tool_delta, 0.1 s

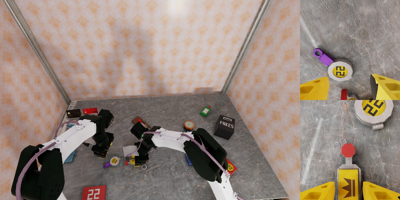R -88 775 314, -48 86 -16, -30 1 95, 31. L -228 717 341, 0 100 0, 24 0 97, 46. Camera 800, -1 72 69, 100 1 0

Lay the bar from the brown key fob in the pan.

R498500500500499500499 L500500500500500500499
